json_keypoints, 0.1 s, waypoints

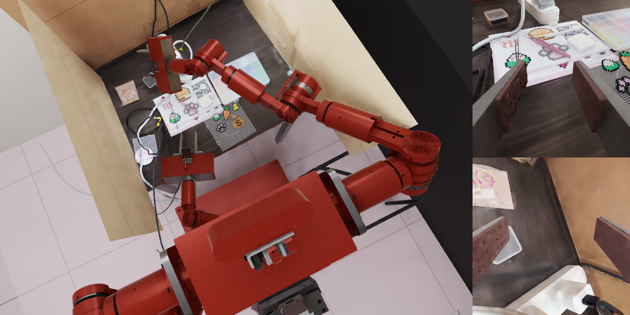R 652 86 124, 62 46 -64, 78 -24 58, 72. L 376 57 67, 84 -32 -43, -35 -94 1, 38. Camera 72 25 1142, 16 -7 -99, -43 -90 0
{"right": {"points": [578.1, 31.6, 201.3, 616.1, 97.2, 97.5, 688.0, 75.2, 150.8]}, "left": {"points": [275.2, 94.6, 118.6, 366.3, 29.2, 66.9, 386.5, 84.0, 66.2]}}

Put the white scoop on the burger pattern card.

{"done": true}
